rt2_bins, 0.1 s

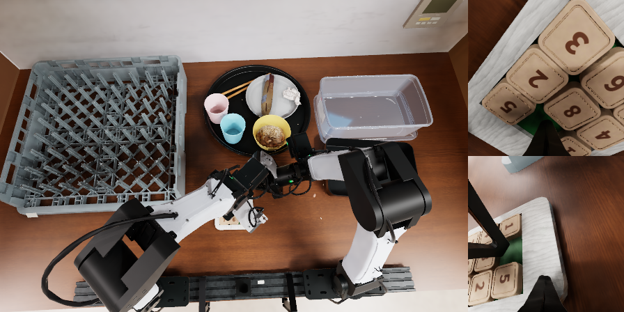R 272 -31 22, -10 87 -48, 88 -14 -45, 0. L 228 25 23, 13 -2 -99, -67 74 -11, 0. Camera 68 25 794, 37 -1 -93, -5 -100 -1

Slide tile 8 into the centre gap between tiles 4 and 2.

0 128 128 128 128 128 128 255 128 120 128 120 129 126 255
